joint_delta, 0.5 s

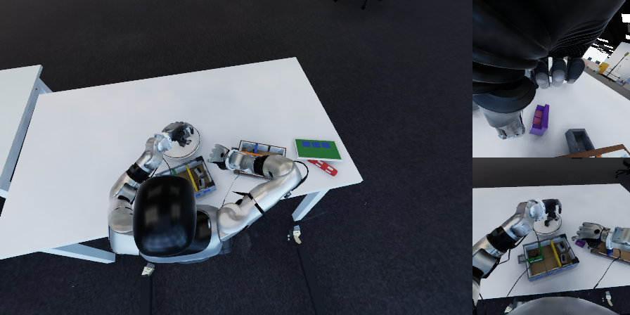R joints -96 -78 125 -27 -23 5 -3, 284 -117 57, 21 -14 -97, -55 -83 0, 60, tips -17 -60 136, -17 -135 132, 0 -81 80, 14 -82 76, 29 -85 72. L joints -49 26 -39 2 18 32 -30, 382 -14 119, 2 -54 -84, 95 -24 18, 27, tips -7 73 134, -10 113 132, 0 80 80, 14 84 74, 31 84 74. Camera -142 -125 831, 50 -6 -87, -14 -99 0

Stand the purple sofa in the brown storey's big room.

R534552501619506452444504i500500500m500500500 L500500500500500500500505t500501500i500499500m500500500r500500500
